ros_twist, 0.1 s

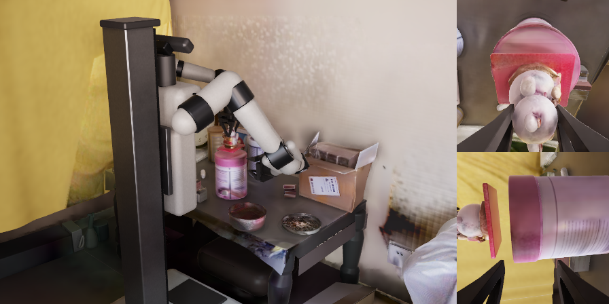R 442 23 163, 9 99 -13, 0 -13 -99, 48. L 455 134 269, 2 0 -100, -99 -17 -1, 38. Camera -1063 -1122 905, 72 60 -34, 64 -77 0

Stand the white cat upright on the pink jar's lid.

right_twist: {linear: {x: 0.000, y: 0.000, z: 0.000}, angular: {x: 0.00, y: 0.00, z: 0.00}}
right_gripper: {position: 0.048}
left_twist: {linear: {x: -0.015, y: 0.002, z: -0.059}, angular: {x: -0.01, y: 0.02, z: -0.01}}
left_gripper: {position: 0.000}
